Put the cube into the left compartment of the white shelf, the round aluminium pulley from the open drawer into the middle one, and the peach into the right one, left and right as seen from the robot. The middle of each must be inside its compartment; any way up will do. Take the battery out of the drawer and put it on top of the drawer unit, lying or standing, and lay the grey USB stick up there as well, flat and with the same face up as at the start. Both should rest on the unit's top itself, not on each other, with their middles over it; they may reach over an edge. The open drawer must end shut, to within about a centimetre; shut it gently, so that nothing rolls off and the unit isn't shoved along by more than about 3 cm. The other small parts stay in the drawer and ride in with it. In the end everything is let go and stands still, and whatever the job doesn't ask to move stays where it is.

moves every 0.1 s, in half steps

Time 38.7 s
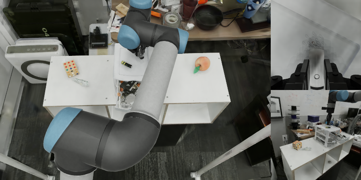C563 R503718404500600500588500547016

R500510500
R500512500
R498512499
R498514499
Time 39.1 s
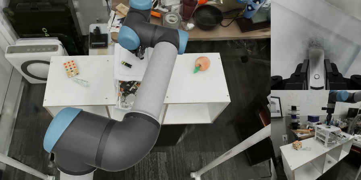C563 R503718404500600500588500547016

R500512500
R500512500
R500512500
R500510500
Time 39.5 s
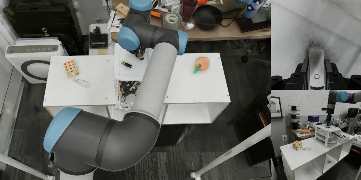C563 R503719404500600500588500547016

R500508500
R500508500
R500508500
R500506500
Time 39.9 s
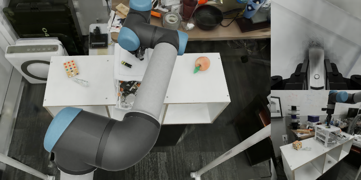C563 R503720404500600500588500547016

hold
hold
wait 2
R500500500500500500540
R500500500500500500540
